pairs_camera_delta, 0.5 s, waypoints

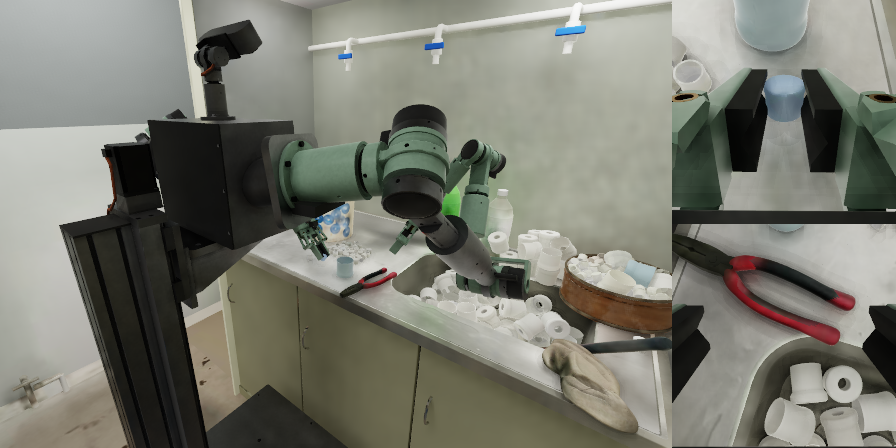R 177 65 961, -48 74 48, 39 -31 87, 72. L -46 101 1099, 52 82 -23, -64 20 -74, 17. Camera 658, 0 -94 -34

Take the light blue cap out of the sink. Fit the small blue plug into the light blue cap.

R: grip=+1 | L: position x=+0 y=+24 z=+2 rotation rx=-0.6 ry=+9.6 rz=-3.2 grip=+15
